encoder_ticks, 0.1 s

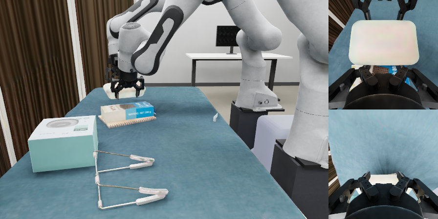R joints 15 38 -25 -94 35 117 0, 653 -259 103, -9 28 -96, -94 -33 0, 85. L joints -10 37 -21 -106 -15 159 13, 609 -129 89, 13 -41 -90, -94 -33 1, 81. Camera 467 909 360, -2 -95 -31, -100 2 0
2215,2486,1769,982,2443,3376,2051,85,1934,2473,1804,845,1881,3852,2199,81

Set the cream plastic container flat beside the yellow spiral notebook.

2230,2455,1799,936,2448,3400,2081,85,1985,2439,1776,789,1865,3864,2244,81
